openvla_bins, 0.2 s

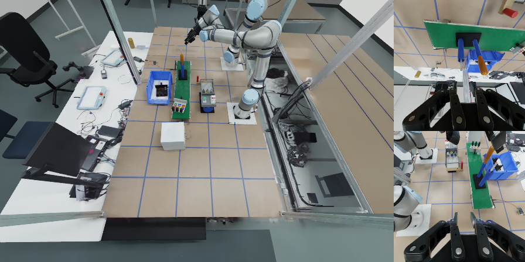R 39 -974 1311, -5 82 58, -100 -5 -2, 37. L -93 -772 1176, -74 37 56, 8 88 -48, 38. Camera 1032, 5 -49 -87

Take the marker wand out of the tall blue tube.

128 128 128 128 128 128 105 128 129 128 129 128 128 111
